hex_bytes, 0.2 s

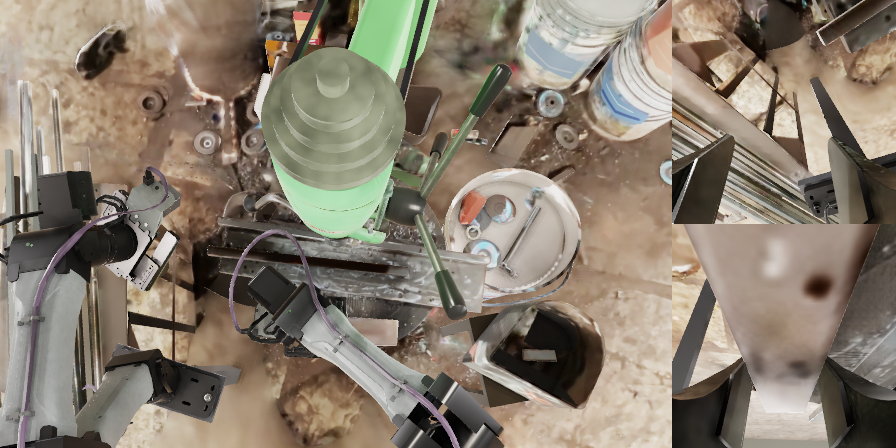R 6 947 57, 8 100 -2, 5 2 100, 50. L -314 832 177, 27 91 32, 78 0 -63, 75. Camera 965, 0 96 26, 100 0 0

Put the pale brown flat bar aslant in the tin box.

8028057E1800800800EBA800800800800800800205
